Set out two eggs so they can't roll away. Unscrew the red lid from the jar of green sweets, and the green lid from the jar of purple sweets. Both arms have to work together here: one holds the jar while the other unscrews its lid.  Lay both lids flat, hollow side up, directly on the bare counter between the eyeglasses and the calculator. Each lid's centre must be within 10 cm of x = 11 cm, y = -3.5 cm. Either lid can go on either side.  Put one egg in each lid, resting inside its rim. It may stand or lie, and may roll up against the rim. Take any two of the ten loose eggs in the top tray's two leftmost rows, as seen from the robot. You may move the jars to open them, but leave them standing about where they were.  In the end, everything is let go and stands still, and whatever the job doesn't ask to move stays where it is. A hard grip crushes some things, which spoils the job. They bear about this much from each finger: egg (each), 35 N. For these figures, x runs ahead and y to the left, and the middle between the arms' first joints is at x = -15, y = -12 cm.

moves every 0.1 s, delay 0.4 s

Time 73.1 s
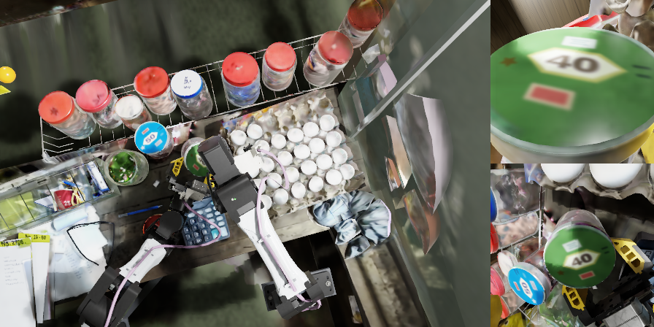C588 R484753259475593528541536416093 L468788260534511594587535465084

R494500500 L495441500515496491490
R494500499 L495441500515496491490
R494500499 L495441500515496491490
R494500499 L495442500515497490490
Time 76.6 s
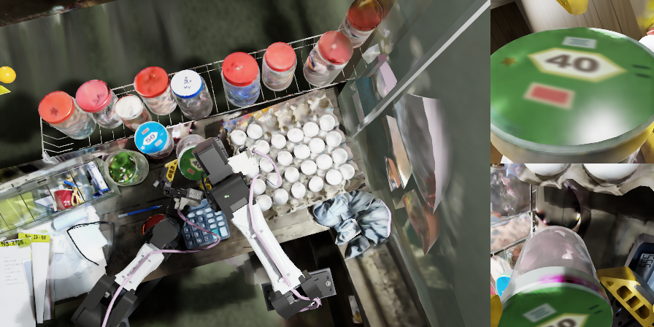C588 R482762259477593528540535415093 L467773258531494595589536473084

R492499508505502502500 L500497500
R490498504504502501500 L500497500
R490499502503502500500 L500498500
R491500501 L500498500
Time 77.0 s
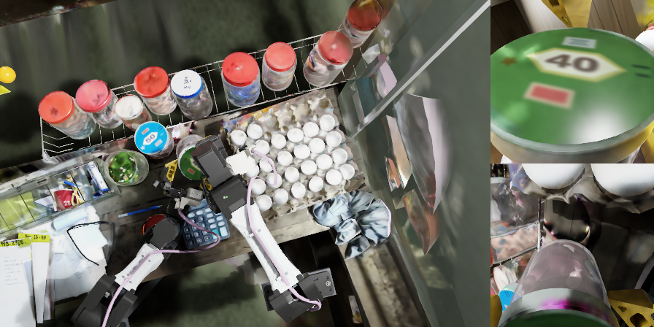C588 R482766262479591535539541418093 L467774258531495595589536472084

R493500501 L500498501
R492500501
R492500501
R491500500
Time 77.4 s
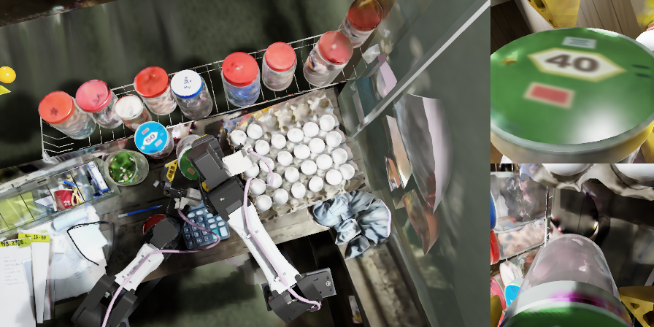C588 R479766262477590538539544419093 L467774258531495595589536473084

R489500499
R490500499
R490500499
R491500499
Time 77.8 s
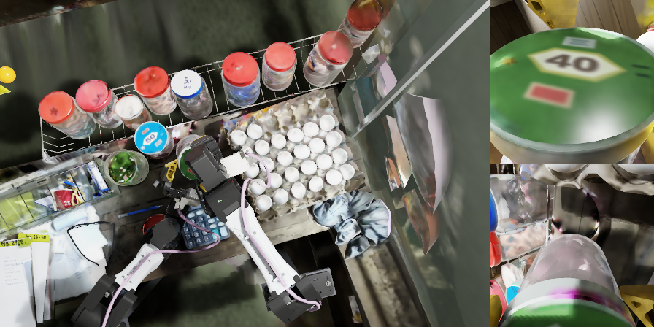C588 R479765262479590539538545419093 L467774258531495595589536473084

R491500499
R490500499
R492500499
R494500499
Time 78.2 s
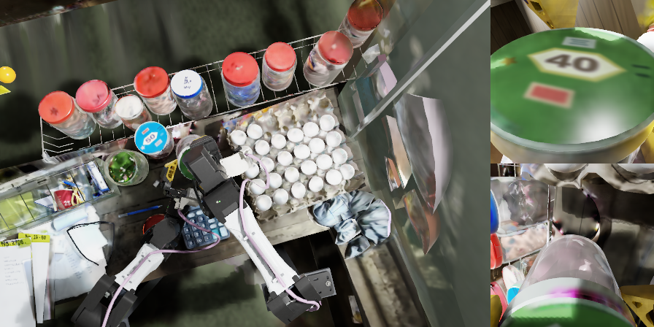C588 R478765262480589540537545419093 L467774258531495595589536473084

R496500498 L503499499
R496500498 L503499499
R497500497 L503500499
R498501497 L503500499
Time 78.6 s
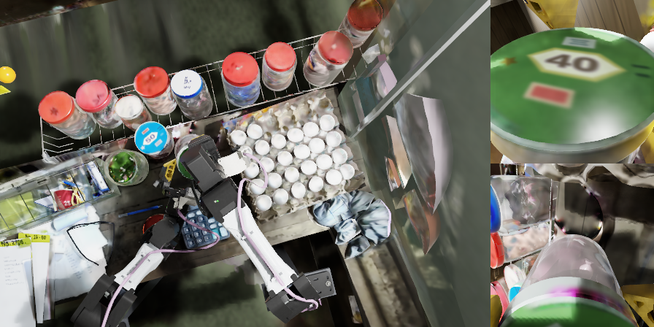C588 R477765263480589541537545419093 L466774259530495595590535474084

R499501497 L503500499
R499501497 L503500499
R499501497 L503500499
R499501498 L503500499
